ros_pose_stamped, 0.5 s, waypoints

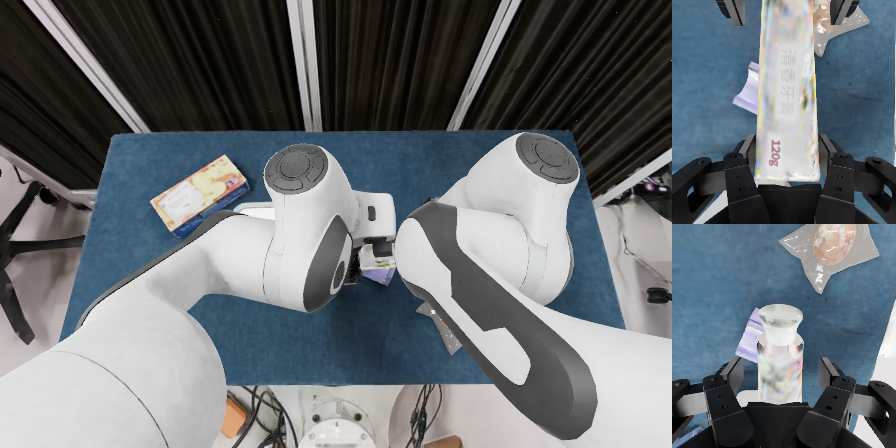R 421 -123 203, -1 21 -98, -100 -7 0, 66. L 414 -11 188, 1 -23 -97, -100 -7 0, 51. Camera 204 10 864, 37 2 -93, 5 -100 0
right_pose: {position: {x: 0.4206, y: -0.1228, z: 0.2025}, orientation: {x: -0.727, y: 0.679, z: 0.076, w: 0.072}}
right_gripper: {position: 0.0664}
left_pose: {position: {x: 0.4136, y: -0.0113, z: 0.1877}, orientation: {x: 0.725, y: -0.679, z: 0.083, w: 0.080}}
left_gripper: {position: 0.0511}

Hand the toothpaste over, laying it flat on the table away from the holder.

right_pose: {position: {x: 0.4198, y: -0.1241, z: 0.2036}, orientation: {x: -0.727, y: 0.679, z: 0.076, w: 0.072}}
right_gripper: {position: 0.0240}
left_pose: {position: {x: 0.4142, y: -0.0118, z: 0.1886}, orientation: {x: 0.725, y: -0.679, z: 0.084, w: 0.079}}
left_gripper: {position: 0.0113}
